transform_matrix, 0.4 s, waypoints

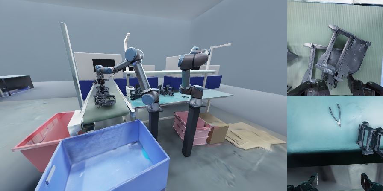R 378 -349 428, 48 1 -88, 1 100 2, 88. L 285 859 162, 0 0 -100, -98 -21 0, 43. Camera -900 611 473, 93 -22 -30, -23 -97 0
right matrix: -0.878 0.015 0.479 0.378 0.022 1.000 0.010 -0.349 -0.479 0.019 -0.878 0.428; gripper: 0.088
left matrix: 0.206 -0.979 0.000 0.285 -0.979 -0.206 -0.002 0.859 0.002 0.001 -1.000 0.162; gripper: 0.043

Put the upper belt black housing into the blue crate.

left matrix: 0.016 -1.000 0.000 0.302 -1.000 -0.016 -0.005 0.812 0.005 0.000 -1.000 0.117
